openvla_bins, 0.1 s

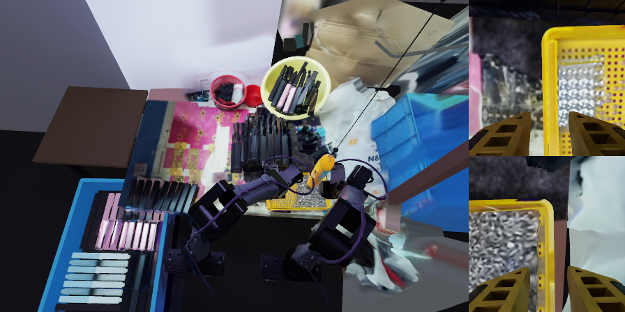R 369 123 1016, -2 -2 100, 100 -1 2, 28. L 130 133 1008, -2 15 99, 100 0 2, 29. Camera 1003, 0 -47 -88

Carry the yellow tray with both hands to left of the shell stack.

128 129 130 128 128 128 78 128 128 130 128 128 128 76
